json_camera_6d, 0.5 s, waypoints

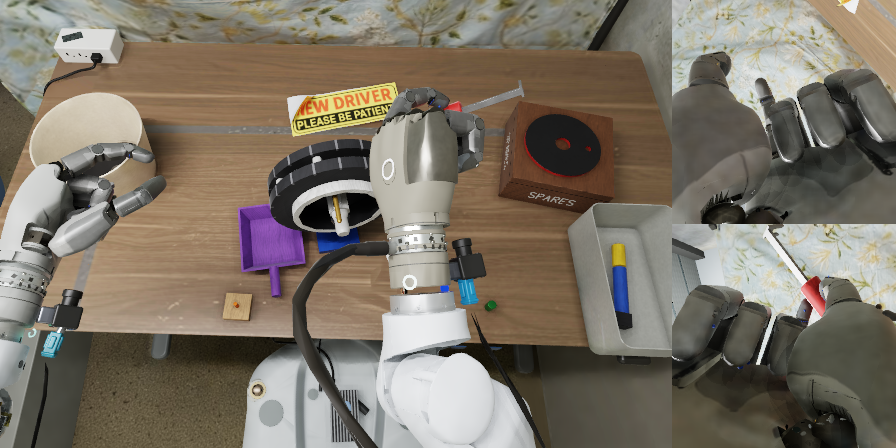R 124 -119 480, 65 -55 52, 40 83 38, 17, tips -33 -159 232, -31 -185 232, -9 -152 134, 12 -153 130, 32 -156 123. L -210 -59 490, 85 -30 44, -51 -69 51, 32, tips -54 148 228, -54 191 229, -23 155 128, -2 156 126, 18 165 120. Camera 823, 0 -41 -91
{"right": {"position": [0.124, -0.119, 0.480], "rotation": [0.645, 0.038, -0.763, 0.399, 0.835, 0.379], "gripper": 0.017, "thumb": [-0.033, -0.159, 0.232], "index": [-0.031, -0.185, 0.232], "middle": [-0.009, -0.152, 0.134], "ring": [0.012, -0.153, 0.130], "little": [0.032, -0.156, 0.123]}, "left": {"position": [-0.210, -0.059, 0.490], "rotation": [-0.151, 0.660, 0.736, -0.513, -0.689, 0.512], "gripper": 0.032, "thumb": [-0.054, 0.148, 0.228], "index": [-0.054, 0.191, 0.229], "middle": [-0.023, 0.155, 0.128], "ring": [-0.002, 0.156, 0.126], "little": [0.018, 0.165, 0.120]}}

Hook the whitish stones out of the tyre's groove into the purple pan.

{"right": {"position": [0.124, -0.120, 0.478], "rotation": [0.644, 0.040, -0.764, 0.402, 0.832, 0.382], "gripper": 0.000, "thumb": [-0.033, -0.159, 0.232], "index": [-0.031, -0.185, 0.232], "middle": [-0.009, -0.152, 0.134], "ring": [0.012, -0.153, 0.130], "little": [0.032, -0.156, 0.123]}, "left": {"position": [-0.124, -0.056, 0.469], "rotation": [0.104, 0.642, 0.760, -0.313, -0.704, 0.638], "gripper": 0.034, "thumb": [-0.054, 0.149, 0.227], "index": [-0.054, 0.191, 0.229], "middle": [-0.023, 0.155, 0.128], "ring": [-0.002, 0.156, 0.126], "little": [0.018, 0.165, 0.120]}}
